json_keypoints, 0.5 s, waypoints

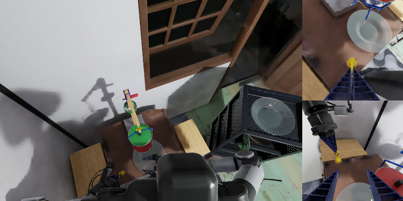R 195 113 239, 12 95 -28, 97 -6 23, 58. L 154 273 154, 55 -41 -73, -36 -90 24, 5. Camera 48 59 1342, 46 -1 -89, -4 -100 -1
{"right": {"points": [181.1, -1.2, 272.7, 157.6, 115.4, 230.5, 233.2, 111.1, 248.4]}, "left": {"points": [87.7, 322.3, 240.7, 149.2, 261.5, 156.6, 158.1, 283.7, 150.6]}}

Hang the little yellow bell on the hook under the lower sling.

{"right": {"points": [169.4, 19.7, 259.6, 127.3, 128.2, 210.6, 203.2, 137.3, 228.3]}, "left": {"points": [98.7, 304.6, 312.4, 147.5, 223.3, 238.1, 157.8, 238.7, 230.7]}}
